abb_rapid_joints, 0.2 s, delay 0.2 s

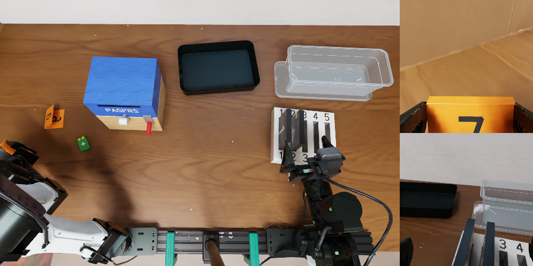R joints 6 1 1 -5 -1 -3, 243 -227 180, 99 10 -8, 10 -99 6, 91. L joints 54 104 22 66 -1 -1, 232 590 101, 54 80 -25, 83 -56 0, 65. Camera 62 33 786, 32 0 -95, 1 -100 0
T_ROB_R: MoveAbsJ [6.0,1.4,1.0,-4.7,-0.9,-3.1], vmax, fine, tool0;
T_ROB_R: g_MoveTo 91.0;
T_ROB_L: MoveAbsJ [54.0,103.9,22.1,66.0,-0.6,-0.8], vmax, fine, tool0;
T_ROB_L: g_MoveTo 65.3;

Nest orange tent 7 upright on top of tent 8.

T_ROB_L: MoveAbsJ [54.3,111.1,22.0,71.8,-0.4,-0.7], vmax, fine, tool0;
T_ROB_L: g_MoveTo 60.7;
